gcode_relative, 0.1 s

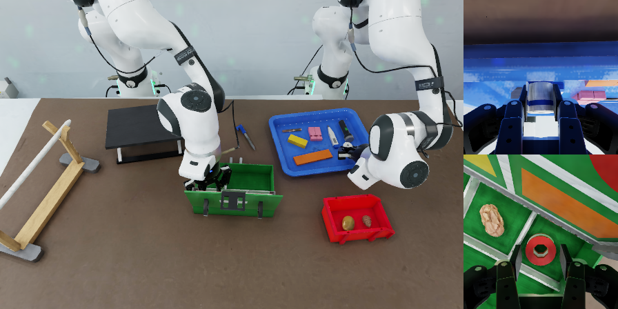R 583 -73 35, 15 7 -99, 44 -90 0, 47. L 403 380 29, -74 -7 -67, 10 -100 0, 28. Camera 1034 -25 847, -60 1 -80, 1 100 1

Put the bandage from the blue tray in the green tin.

T1 G91 G1 X0.0 Y0.0 Z0.0 A0.0 B0.0 C0.0 S46.9
T2 G91 G1 X0.0 Y0.0 Z0.0 A0.0 B0.0 C0.0 S0.3
